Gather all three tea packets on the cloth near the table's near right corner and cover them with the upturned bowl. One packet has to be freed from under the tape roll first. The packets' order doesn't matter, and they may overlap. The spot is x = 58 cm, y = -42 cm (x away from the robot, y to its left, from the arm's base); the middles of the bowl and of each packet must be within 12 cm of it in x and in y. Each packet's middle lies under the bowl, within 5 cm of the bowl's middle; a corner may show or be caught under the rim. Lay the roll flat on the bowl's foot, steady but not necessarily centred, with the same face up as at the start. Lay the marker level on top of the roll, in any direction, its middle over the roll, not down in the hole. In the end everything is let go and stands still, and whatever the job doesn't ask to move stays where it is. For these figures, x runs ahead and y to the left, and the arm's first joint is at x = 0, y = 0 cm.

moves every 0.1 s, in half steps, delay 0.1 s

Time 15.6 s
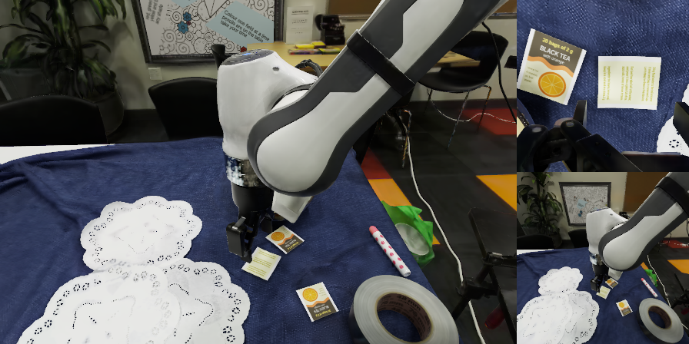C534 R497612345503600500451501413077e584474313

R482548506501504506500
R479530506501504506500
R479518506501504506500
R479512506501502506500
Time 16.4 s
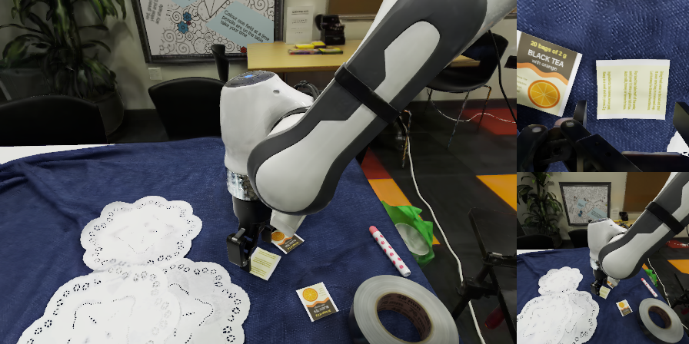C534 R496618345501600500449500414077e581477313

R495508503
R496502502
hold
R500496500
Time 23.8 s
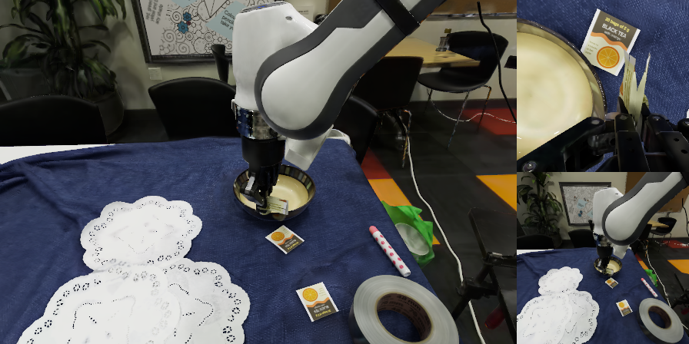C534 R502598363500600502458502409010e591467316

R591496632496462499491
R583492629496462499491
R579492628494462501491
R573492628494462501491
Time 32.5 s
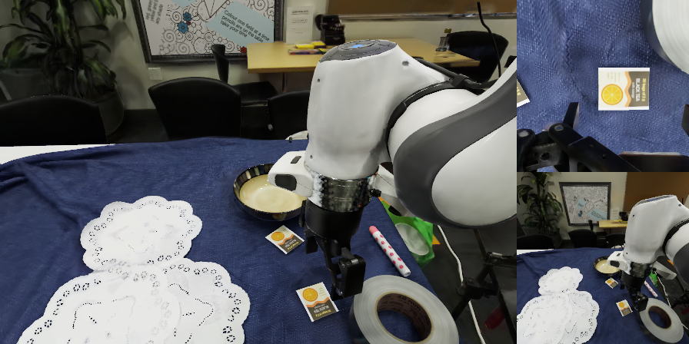C534 R524605324500600500528500404089e602455307

R492502501
R493502499
R493502499
R493502499
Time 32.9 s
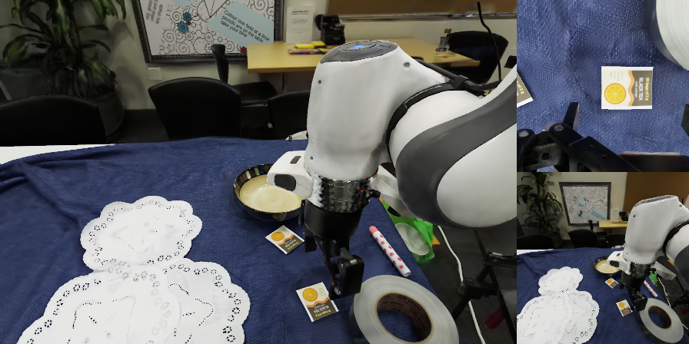C534 R523605324500600501528501404089e602456308

R494500501
hold
hold
hold
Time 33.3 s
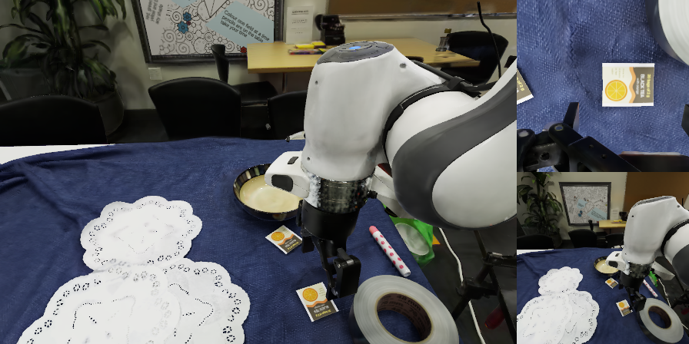C534 R522605324500600501528501404089e601456308

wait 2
R503524497500498497500
R501548496500496497500
R499570494
R495582496500494500500
R493576496
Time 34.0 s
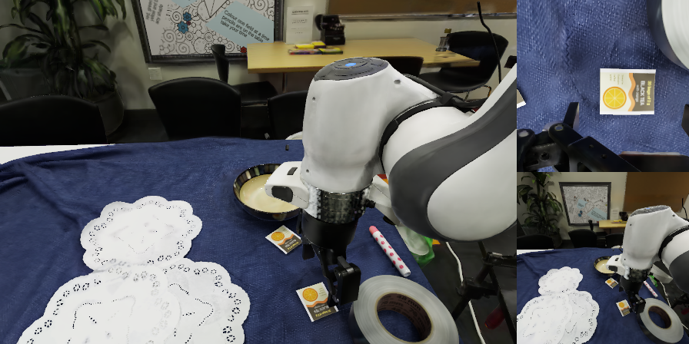C534 R523610323501600500529500404089e598459309

R493564499
R492540504
R492520506
R492506506
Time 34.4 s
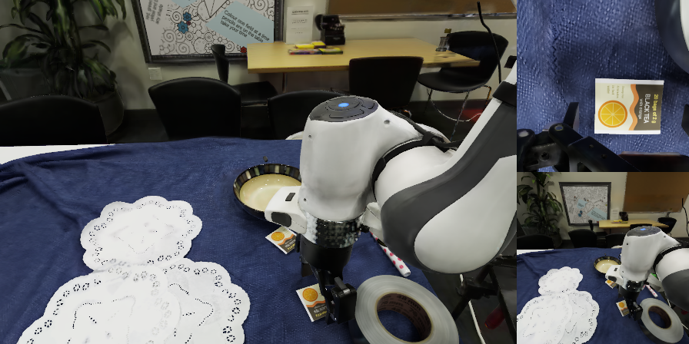C534 R523620322502600499531499405089e593464311

R494498508
R496498507
R499498504
R500500503
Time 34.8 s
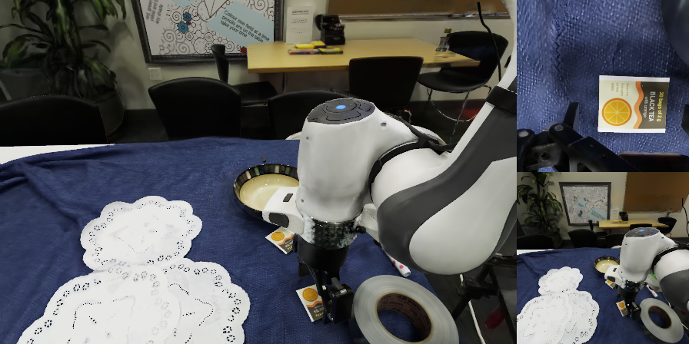C534 R522620323501600500531499405089e592465311

hold
hold
hold
hold
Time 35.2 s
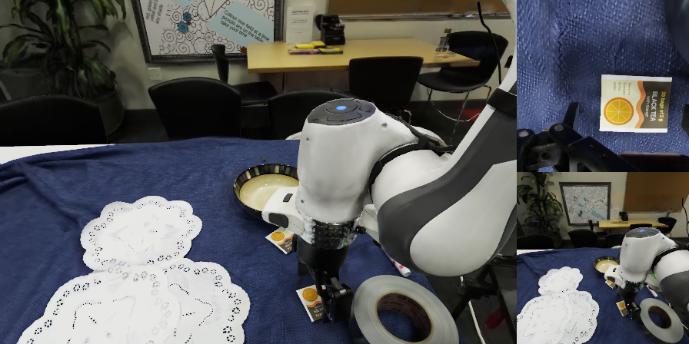C534 R522620323501600501531500405089e592465311

R506504499
R507508498
R507508498
R505508497
R505506497500502500467
R504504498500500500467
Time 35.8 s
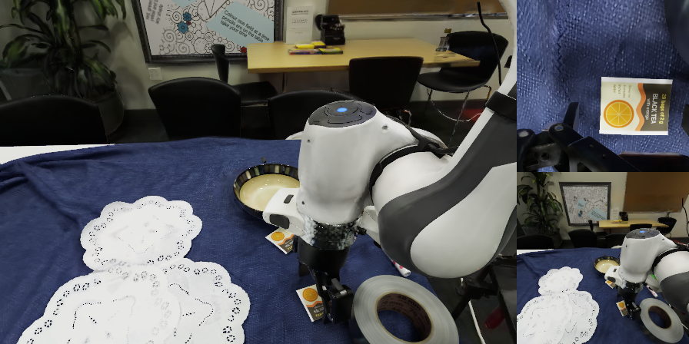C534 R522621323501600501531500405088e591465311

R504502498500500500469
R504502498500500500480
R504502498500500500490
R506502499
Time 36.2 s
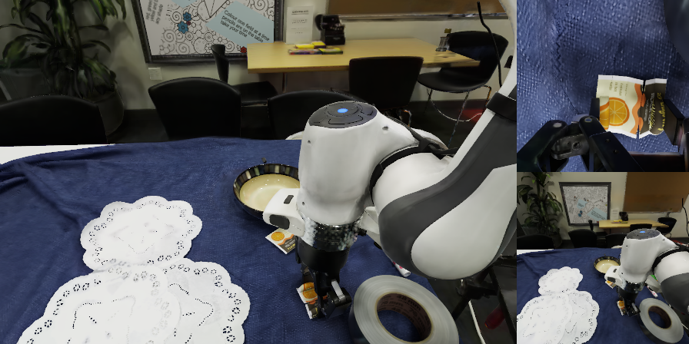C534 R522621323500600501531500405055e591465311

R504502501
hold
hold
hold
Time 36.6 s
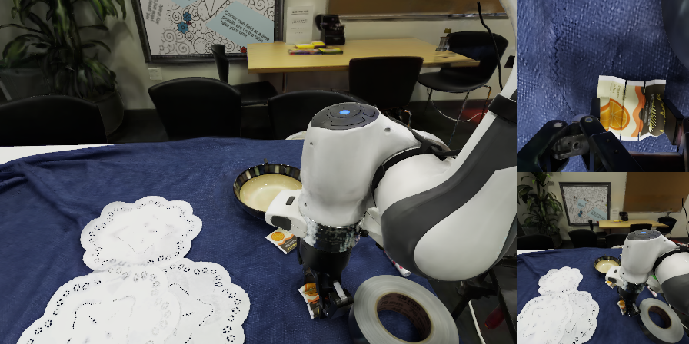C534 R523621323501600501531500405055e591465311

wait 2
R497490500
R497482500
R497476500499500502481
R497470500499500502481
R500468500500500500464
R501466498498500499475
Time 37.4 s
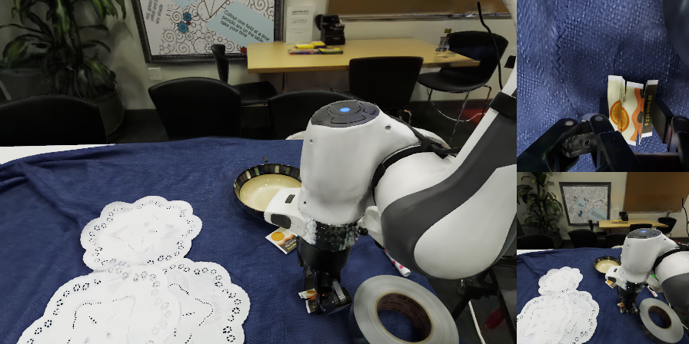C534 R522620323500600501531501405038e592464310

R505470497498500499467
R511474496498500499478
R512478495498500496486
R512480495498500496491
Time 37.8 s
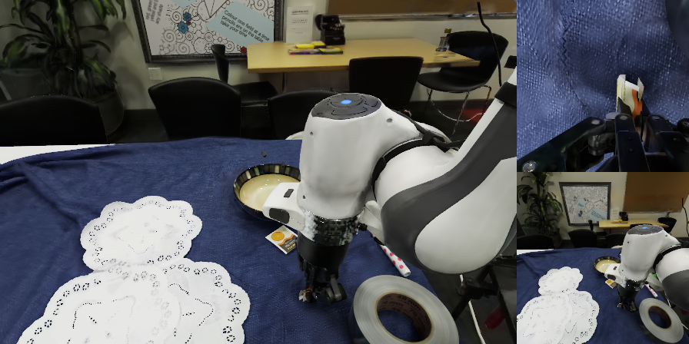C534 R521618324499600501531502405009e593463310

R512482495498500496491
R512482495498500496491
R509484495
R507488495
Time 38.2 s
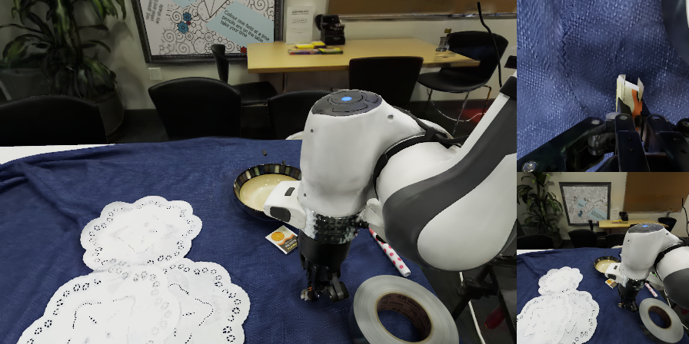C534 R522617323500600501531501405009e593463310

R504494495
hold
hold
hold
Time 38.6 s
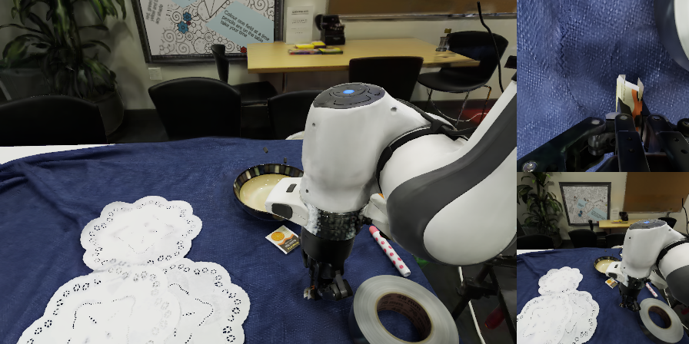C534 R523615323501600501531501405009e595461310

R497504500
R497502500
R497502500
R497502500
R497502500
R497502500
R497502500
R497476500
R497450500
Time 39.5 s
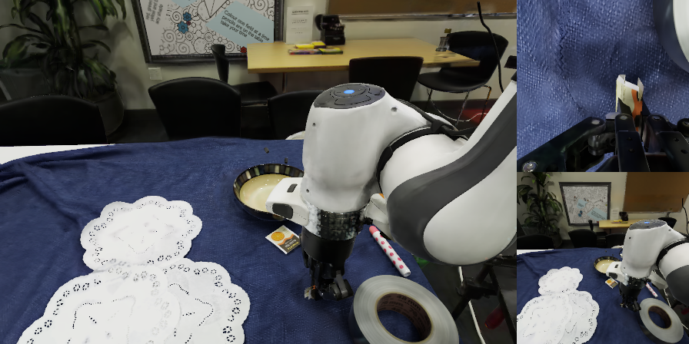C534 R523616323501600501530500405009e596461310

R500410516
R504376529
R517386577
R529408615
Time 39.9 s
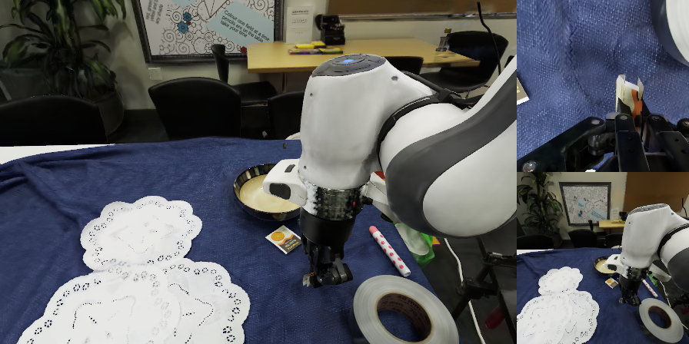C534 R522606325501600500530500405009e600457309

R539448644
R545480659500496500491
R542498662
R535502661
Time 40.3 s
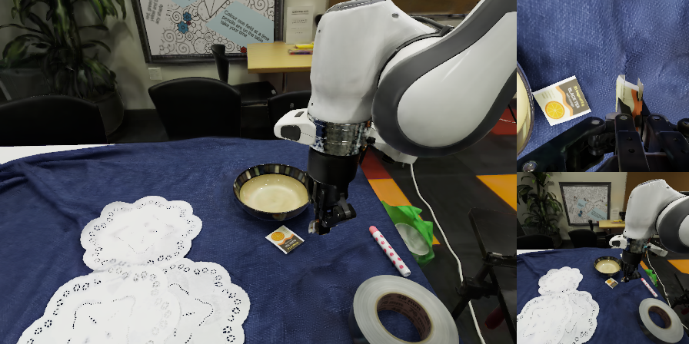C534 R527596346500600501530501405009e609453313

R527504662
R521506663498494499491
R518510666498494499491
R517512667
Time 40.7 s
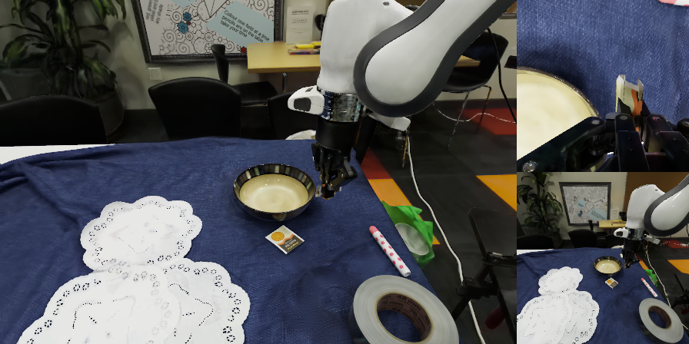C534 R534595370499600500531501405009e610455320

R517514670
R517514670
R516514672500496497491
R516514672
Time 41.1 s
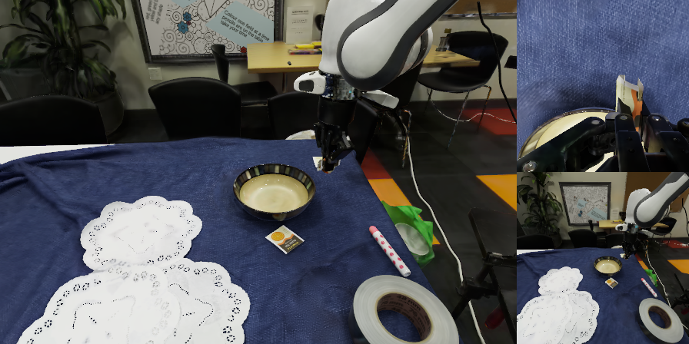C534 R539595394499600500532500405009e610459330

R516516672500494497491
R515520673
R512542655
R507564636
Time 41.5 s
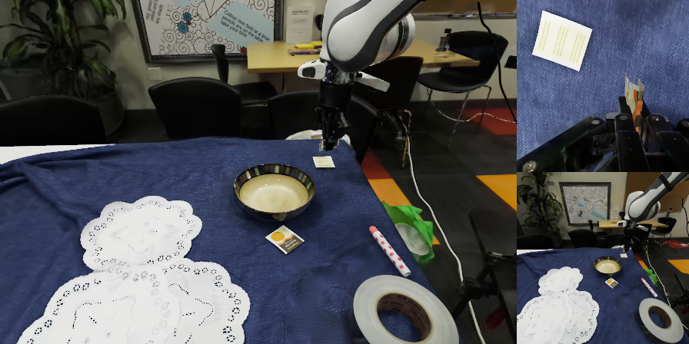C534 R544595417499600500533500406009e609467340

R501592602
R496610577
R492602556
R490586544
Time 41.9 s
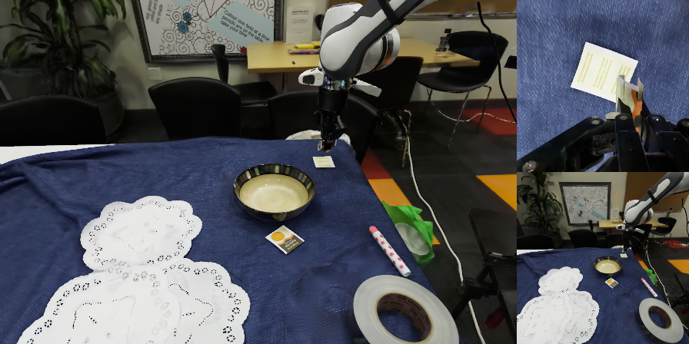C534 R547606430500600499533499406009e607478349

R488564537
R489548529504496501491
R491532526506498502491
R491520524506498502491
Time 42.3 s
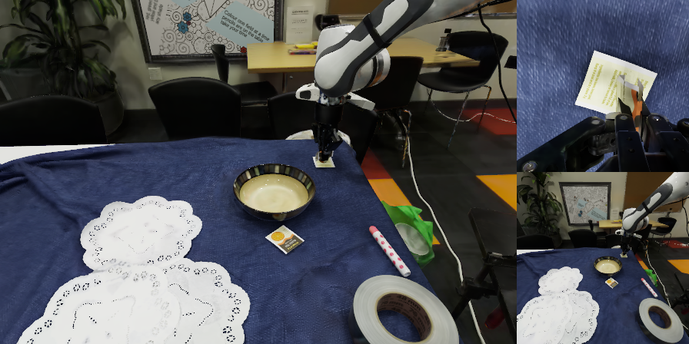C534 R546615433501600498534498406009e604485353

R493514521504498501540
R495510519504498501540
R495510519506498499540
R496510517506498499540
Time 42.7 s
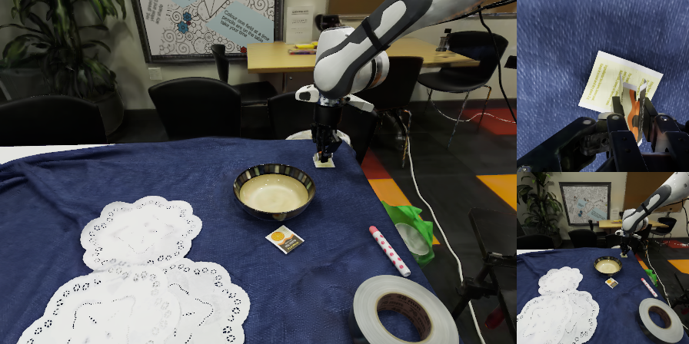C534 R546616433500600498534498406025e604486353

R497510516506498499540
R498510512503498500540
R499506507501498498532
R499502502501498498523
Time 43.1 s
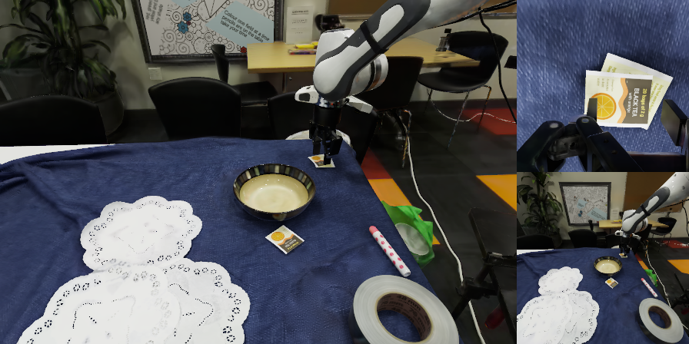C534 R545617435500600499534500406064e604488354

R498498499501500498513
R500496497
R501496498
R501498498
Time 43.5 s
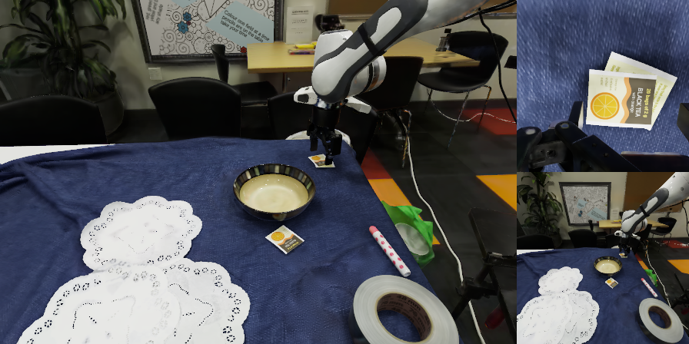C534 R545617436500600500535500406082e603488354

R504498498
R503498497
R503498497
R503498497
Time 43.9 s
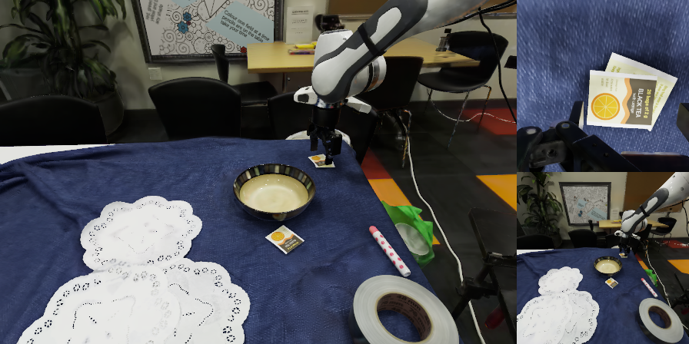C534 R545617436500600500535500406082e603488354

R503498497
R503498497
R503498497
R503498497
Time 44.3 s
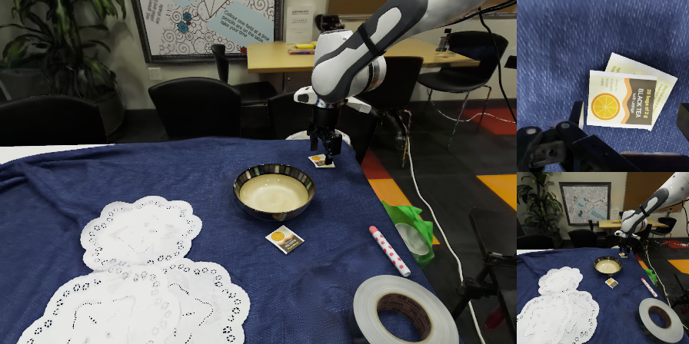C534 R545617436500600500535500406082e603488354

R503498497
R503498497
R503498497
R503498497
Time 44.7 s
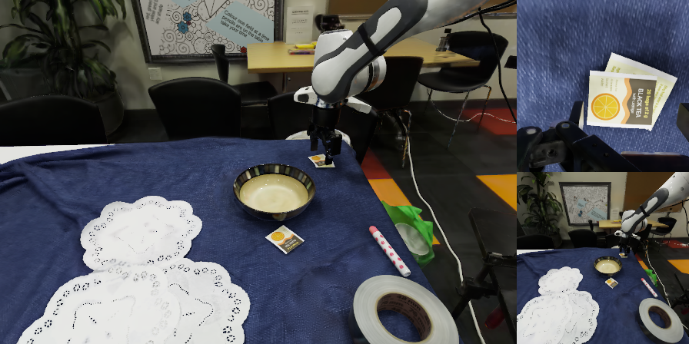C534 R545617436500600500534500406082e603488354

R501498496
R500498497
R500498497
hold
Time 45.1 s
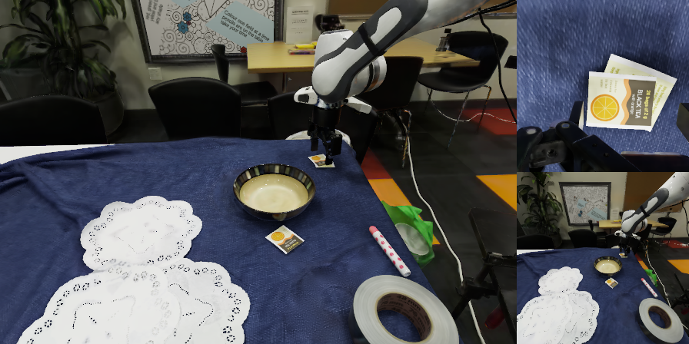C534 R545617436500600500534500406082e603488354

hold
hold
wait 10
R500472500
R500446500
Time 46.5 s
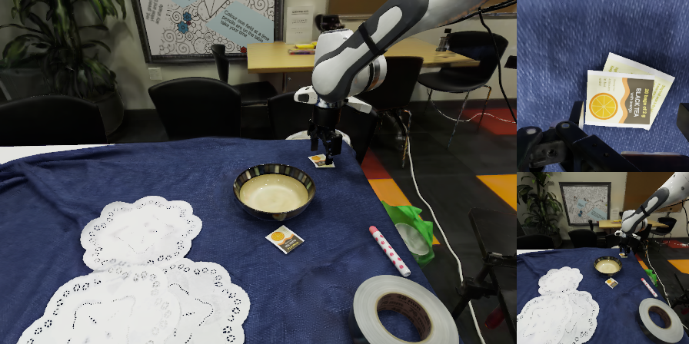C534 R545617435500600500534500406082e603487353

R493406484500496500500
R490378465498494499500
R472398417498480499500
R459430377500468497500
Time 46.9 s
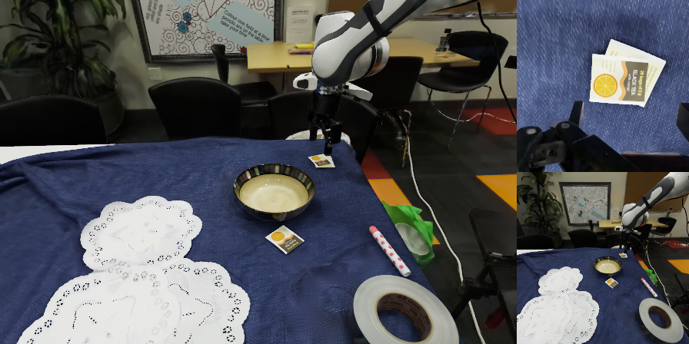C534 R542605434499600500536501407082e604482350

R449470346501458496500
R446496333502454494500
R447506339504452495500
R447506347505452497500
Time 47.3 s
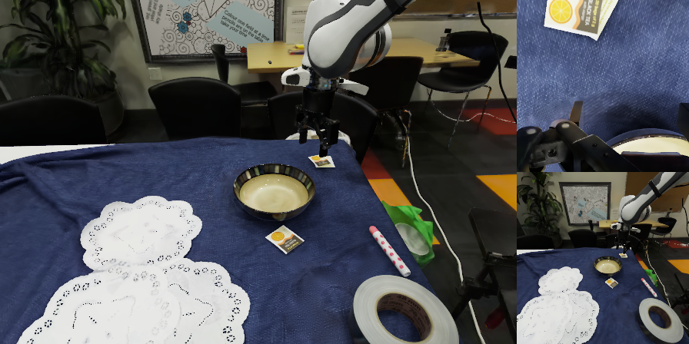C534 R532599412499600498551499414082e604472342

R448502356506454499500
R447500360506454499500
R446498362506454499500
R444498360507452501500
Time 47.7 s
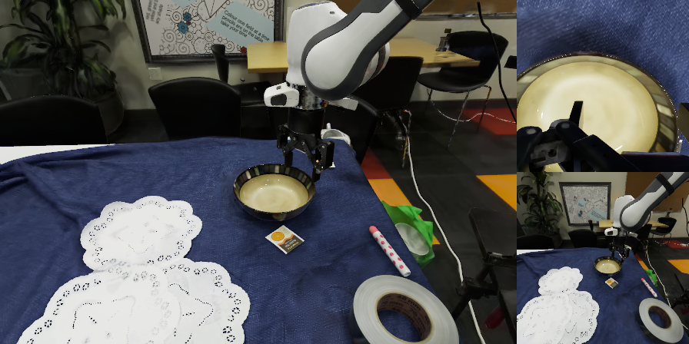C534 R522600387500600497568498427082e602467334

R444506368507456501500
R444514373507460501500
R452522398507472501500
R460530420507484501500
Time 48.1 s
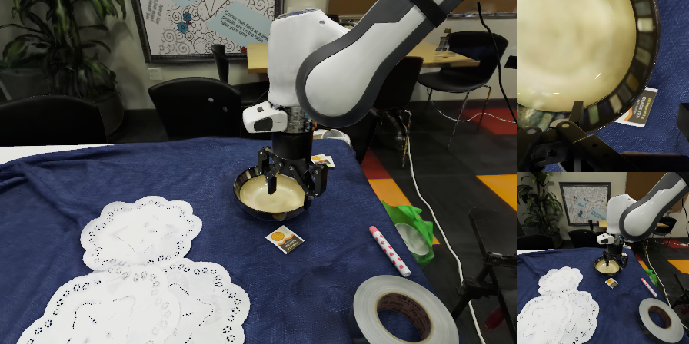C534 R513602364500600497581498442082e599465327

R475524461507492501500
R484518492506496499500
R490514512
R491512521
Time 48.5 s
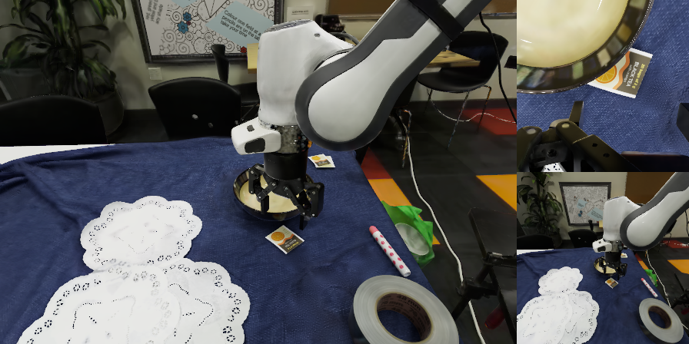C534 R510603354500600498584498446082e597465324

R491512521
R492512519
R490512518
R489508514
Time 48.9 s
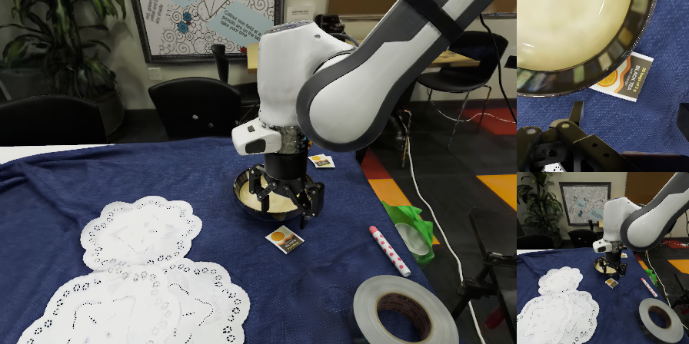C534 R510604355501600499584499447082e597466324

R490506510
R492502504
R497500500
hold
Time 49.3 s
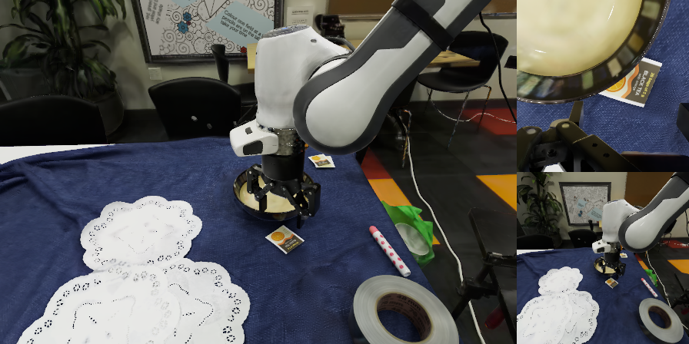C534 R509605357500600500584500446082e596467325

R500498497
R501498498
R501498498
hold
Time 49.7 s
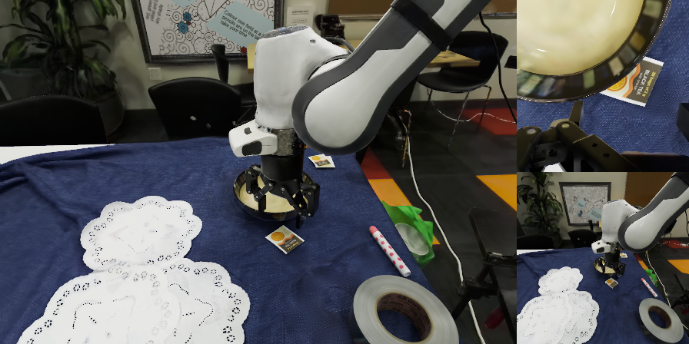C534 R509605357500600500584500447082e595467325

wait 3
R501498498
R497506485519498490500
R493516471536494478500
R493536468536494478500
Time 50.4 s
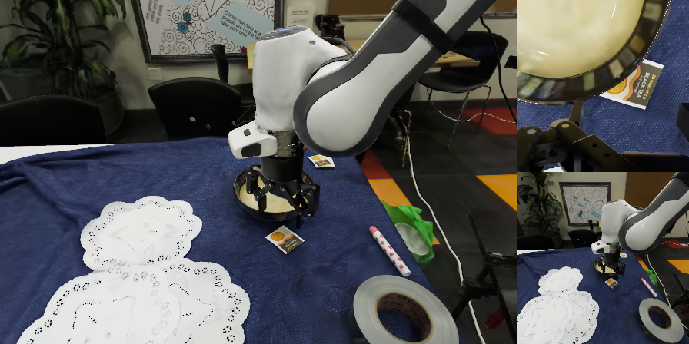C534 R509606357502600505585500447082e594467323

R491554470527496483500
R499564494513498490500
R507568519506500492500
R507560532
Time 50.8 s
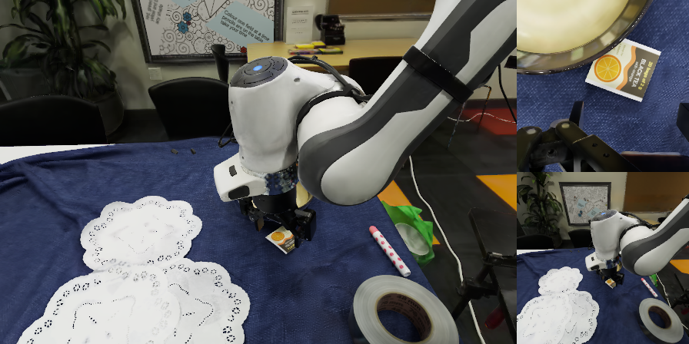C534 R508612351510598518586501450082e588470316

R501552527
R497536516
R494522508
R493512505
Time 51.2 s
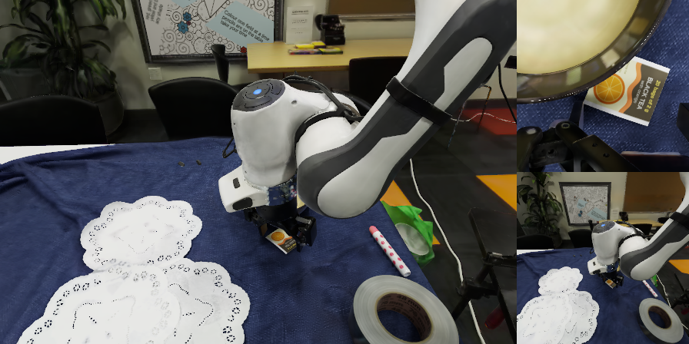C534 R510618354512597519586500449082e585474317

R493508505
R495506503
R496508502
R499508502
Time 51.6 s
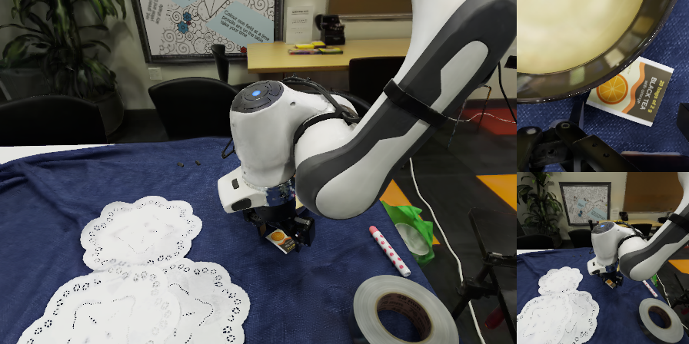C534 R509618355511597519586500449082e585475317

R499508502
R497506500
hold
R498500496
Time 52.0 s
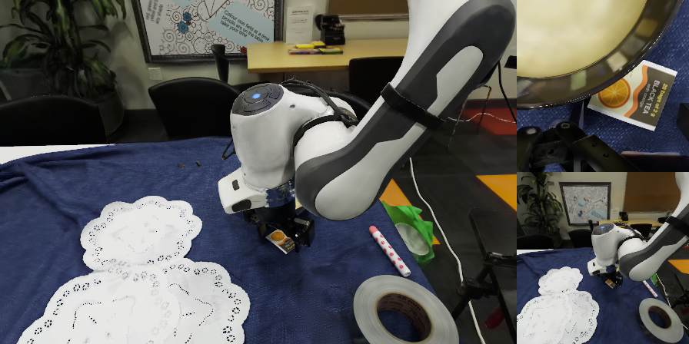C534 R509620355511597519586500449082e584476318

R498498496
R501498496
hold
hold
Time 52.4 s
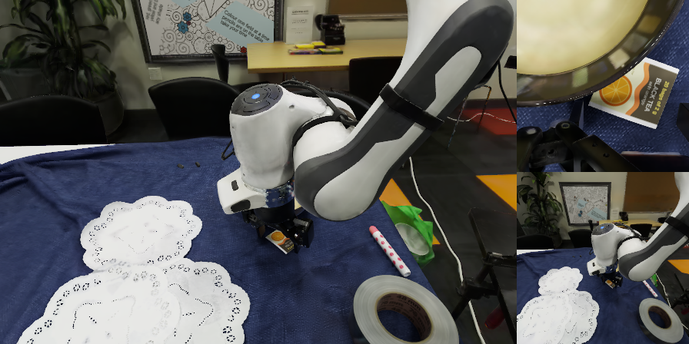C534 R509620355511598519586500449082e584476318

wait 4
R504504501
R506512502
R504512501
R504510501
R503508500500500500473
R500506500499500502473
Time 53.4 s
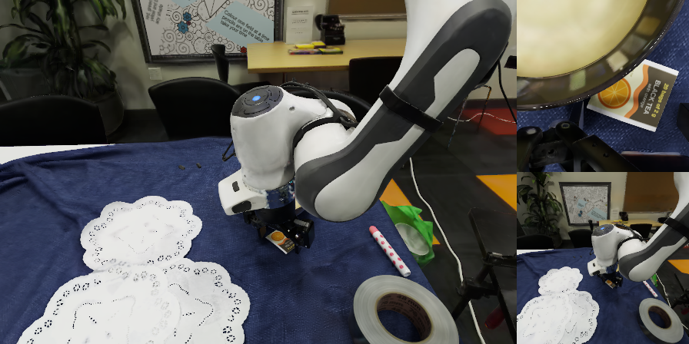C534 R509620355511598519586500449081e584476319

R500506500499500502476
R500506500499500502487
R503506500
R504506498
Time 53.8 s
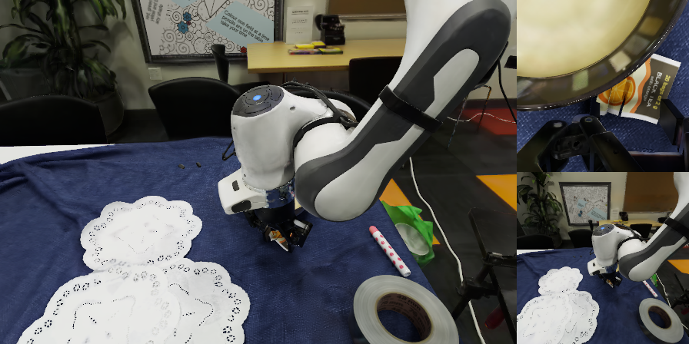C534 R509620355511598519586501449055e584476319

R504506498
R504504498
R504504498
R504504498
